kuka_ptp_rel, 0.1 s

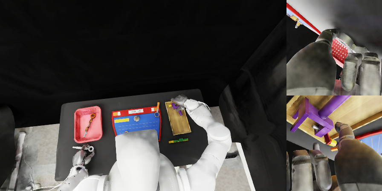R joints 75 -43 -13 52 -107 -15 17, 538 -299 55, 11 6 -99, -96 -24 -12, 60, tips -57 -59 199, -54 -132 199, -26 -77 96, -8 -80 90, 10 -87 79. L joints 154 -118 -110 90 -80 -45 10, 261 376 10, 48 -46 -74, 69 73 -1, 37, tips -49 73 195, -48 121 196, -25 79 99, -6 81 93, 14 87 83. Camera 62 -8 1295, 43 -3 -90, -9 -100 -1

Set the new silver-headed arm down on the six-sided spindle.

R: GRIP(62.6)
L: GRIP(0.0)
